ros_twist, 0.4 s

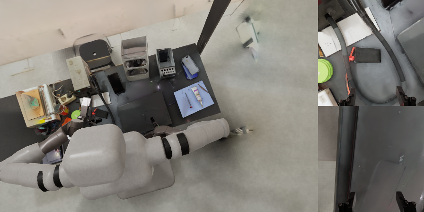R 173 -183 78, 42 8 -91, 89 19 42, 70. L 286 173 190, 31 -14 -94, -42 -91 0, 70. Camera 1 -172 1449, 20 -5 -98, -25 -97 0

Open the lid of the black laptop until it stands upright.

right_twist: {linear: {x: -0.016, y: 0.015, z: -0.001}, angular: {x: 0.01, y: -0.01, z: -0.18}}
right_gripper: {position: 0.070}
left_twist: {linear: {x: 0.000, y: 0.000, z: 0.000}, angular: {x: 0.00, y: 0.00, z: 0.00}}
left_gripper: {position: 0.070}
